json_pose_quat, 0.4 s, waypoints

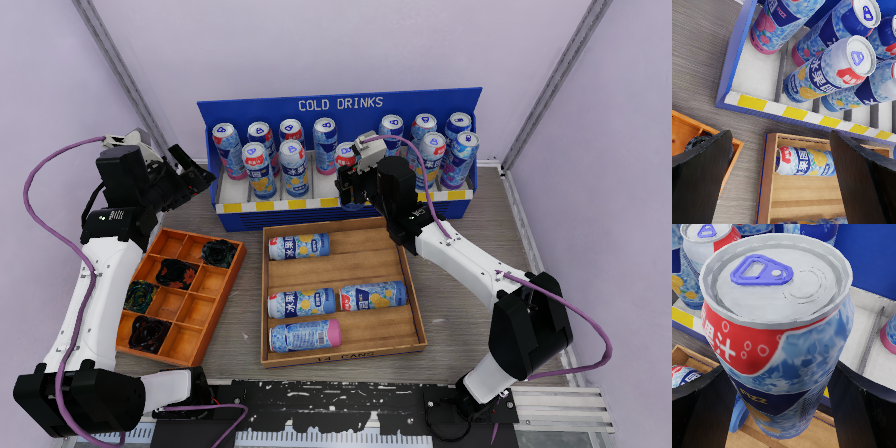R 453 -37 276, 84 51 -20, 52 -86 0, 65. L 398 310 318, 90 -2 -44, 20 -87 45, 79. Camera -95 -21 892, 56 2 -83, 1 -100 -2
{"right": {"position": [0.453, -0.037, 0.276], "rotation": [0.169, -0.746, -0.209, -0.610], "gripper": 0.065}, "left": {"position": [0.398, 0.310, 0.318], "rotation": [0.143, 0.821, 0.212, 0.511], "gripper": 0.079}}

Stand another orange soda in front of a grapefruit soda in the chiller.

{"right": {"position": [0.471, -0.025, 0.289], "rotation": [0.177, -0.715, -0.203, -0.645], "gripper": 0.024}, "left": {"gripper": 0.080}}
